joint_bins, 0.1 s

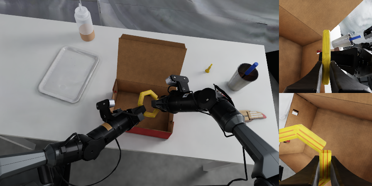R joints 17 93 -56 43 42 -17, 284 -45 152, 17 59 -79, 32 -79 -53, 13. L joints -61 74 -31 -51 -23 -23, 241 15 189, 72 -60 -36, -6 -57 82, 10. Camera -2 14 851, 42 2 -91, 14 -99 5

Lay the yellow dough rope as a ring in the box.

128 128 128 128 129 129 0 128 128 128 128 128 128 0
